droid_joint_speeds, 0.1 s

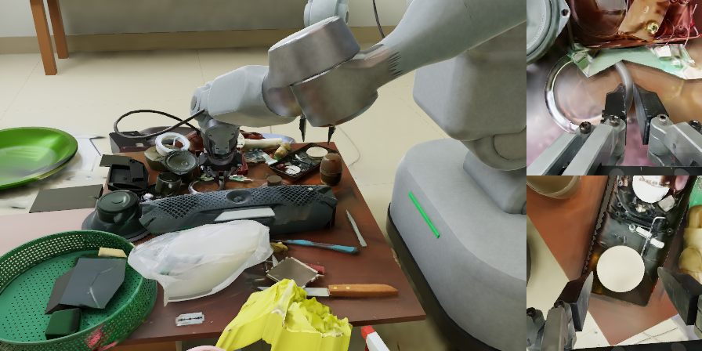R joints -108 -27 14 128 58 -18 1, 199 -307 53, 7 17 -98, 90 -44 -1, 63. L joints -6 -81 76 -70 -53 29 23, 441 -194 11, 0 -53 -85, -100 0 0, 10. Camera 465 834 613, -10 -86 -49, -99 12 0

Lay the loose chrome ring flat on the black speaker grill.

[0.19, -0.19, 0.07, -0.27, -0.11, 0.38, -0.62, 0.51, 0.01, -0.01, 0.00, 0.01, 0.00, -0.01, 0.00, 1.00]
